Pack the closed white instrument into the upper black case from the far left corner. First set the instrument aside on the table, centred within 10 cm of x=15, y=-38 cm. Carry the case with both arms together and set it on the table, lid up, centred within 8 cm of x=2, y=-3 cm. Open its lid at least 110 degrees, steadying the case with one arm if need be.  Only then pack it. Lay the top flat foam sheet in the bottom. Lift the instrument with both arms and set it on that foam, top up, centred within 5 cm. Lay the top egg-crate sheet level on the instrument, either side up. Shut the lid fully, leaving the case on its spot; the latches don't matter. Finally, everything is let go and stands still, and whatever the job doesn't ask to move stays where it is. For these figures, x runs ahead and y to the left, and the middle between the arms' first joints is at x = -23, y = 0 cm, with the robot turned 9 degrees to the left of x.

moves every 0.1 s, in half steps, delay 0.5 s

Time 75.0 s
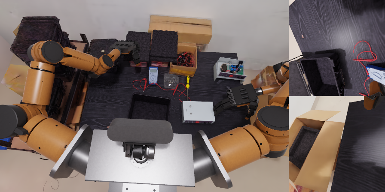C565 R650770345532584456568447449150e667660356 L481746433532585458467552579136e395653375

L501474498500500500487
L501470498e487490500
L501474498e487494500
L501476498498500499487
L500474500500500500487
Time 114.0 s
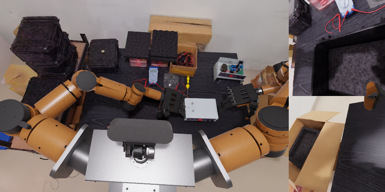C565 R650768345532584456568447449145e667659355 L533767351456589515580531551146e429679354

R499472502 L500472500
R495472502 L496472503
R490472502e493472492 L494474504498500499500
R487472503e490472493 L493474505
R488474501 L491474504499500497500
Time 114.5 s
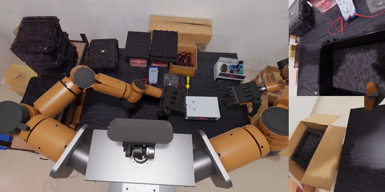C565 R650761345532584456568447449145e669651352 L533760351456589515580531551146e429672355

R490476502 L492474503
R483484503 L485488504496502498500
R475492501502502501500 L478496509496502496500
R471496499 L473500509494500495500
R470496498500502500500e481486506 L472500506493500496500
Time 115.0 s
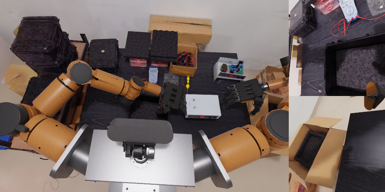C565 R649754345532584455568447449145e669644348 L531753352457589514580531551146e426666357

R470494498e479486507 L474500507496502496500
R473494500500502500500 L474500507496502496500
R470496501 L474502507495500497500
R471498499500502500500 L474502507495500497500
R471498499500504500500 L474502507496500496500
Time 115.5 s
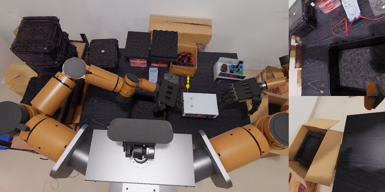C565 R643751345531584456567447448145e670639346 L526751353460591512582530549145e418669364

R471498499 L473502509496500496500
R470500498e487492504 L472504506
R470500498502502501500 L472504506496502498500
R480498499 L482502504
R479498501 L481500506496500498500
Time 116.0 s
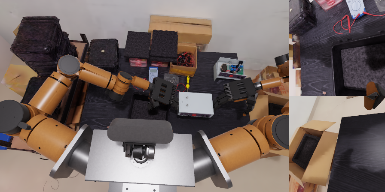C565 R636750344531584455566447447145e667636346 L519751355463592508583529547145e409673370

R473500500500502500500 L477500506495500497500
R471498499 L474502507
R471498499 L475502505497500496500
R470498498499502502500 L473502504496500496500
R470498498 L472502506
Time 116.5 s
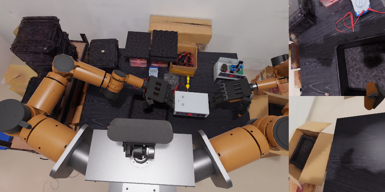C565 R629750344530584455565447445145e665634346 L513752357465593506584529545145e400676374

R480500499 L482502504498502499500
R480500499500502500500 L482502504496502498500
R473498500 L478500504
R470498498 L473500504496500500500
R470498498500502500500 L473500504
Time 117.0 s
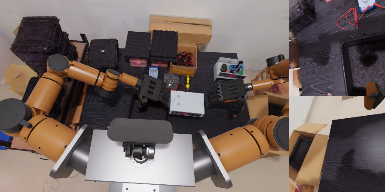C565 R622750344529584454564447444145e663633347 L506753359467595502585528544145e392679376

R470498498 L474500507496500498500
R471498499502502501500 L473502504
R480500499 L481502502
R479500498 L483500503498500499500
R472500497 L477500502
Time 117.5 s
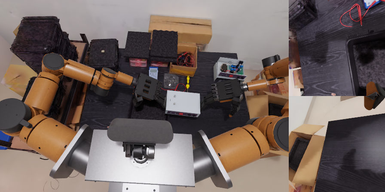C565 R616750344529584454563447443145e661632347 L499753360468595500586529542145e386679377

R470498498500502500500 L474500503496500500500
R471498499 L474500503
R471498499 L473500504
R470500496499502502500 L472500502498500499500
R479500498 L481500502
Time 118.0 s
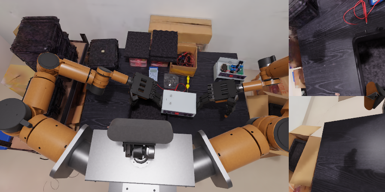C565 R609751343528584454562448442145e659631348 L493753361469595498586529542144e379679378

R480498499 L483500503498500499500
R474500498 L478500500496500500500
R470500496 L473500500
R470498496500502500500 L472500502
R470498496 L474500503497500501500
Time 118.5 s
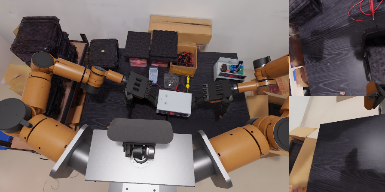C565 R602751343527584454562448441145e657631349 L486754362469595496586530541144e373678379

R470500496 L475500501
R480500499 L482498500e479508496
R479498498 L482498500e479508496
R472500497 L477500502500500500500
R470500496 L473498500497500501500
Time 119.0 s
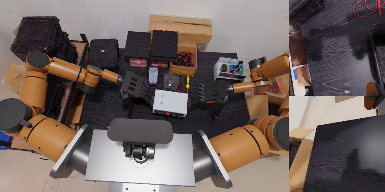C565 R596751342527584453561448440145e654631351 L480754362469595493586531540145e367677379

R470500496500502500500 L473498500497500501500
R470500496 L473498500
R470498496 L473498500497500501500
R481498497 L482500500
R481500497 L482500500
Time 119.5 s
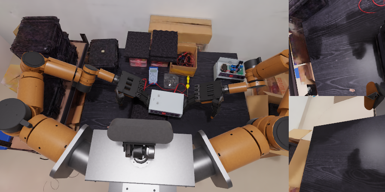C565 R589751342527584453561448440145e651631353 L474754362468594492586532540144e361676378

R474500498 L476498499499500502500
R470500496 L473498500498500504500
R470500496500502500500 L473498500e474504494
R472500497 L473498500499500502500e473510491
R475498496 L475500501
